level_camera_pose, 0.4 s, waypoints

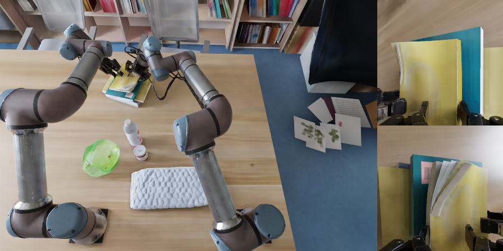R -289 917 845, -48 87 14, -83 -50 24, 56. L -382 923 866, 55 82 -15, -79 57 21, 47. Camera 1037, 2 86 50, 100 -2 0
R428729461452587514417450524056 L405731467555582485421557521047

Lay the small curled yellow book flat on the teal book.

R426730461452587514417450525055 L405732467555582484421558521046
